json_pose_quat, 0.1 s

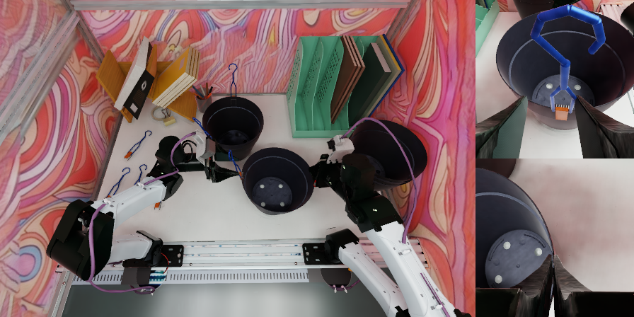R 234 -227 188, 85 26 -47, 18 -96 -19, 1. L 233 23 216, 4 -100 0, -100 -4 -1, 48. Camera -111 15 849, 50 0 -86, -1 -100 -1
{"right": {"position": [0.234, -0.227, 0.188], "rotation": [0.131, -0.856, -0.032, -0.499], "gripper": 0.001}, "left": {"position": [0.233, 0.023, 0.216], "rotation": [0.486, 0.508, -0.493, 0.512], "gripper": 0.048}}

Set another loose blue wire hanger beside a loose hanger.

{"right": {"position": [0.234, -0.229, 0.195], "rotation": [0.130, -0.857, -0.029, -0.498], "gripper": 0.000}, "left": {"position": [0.228, 0.067, 0.218], "rotation": [0.450, 0.551, -0.453, 0.538]}}
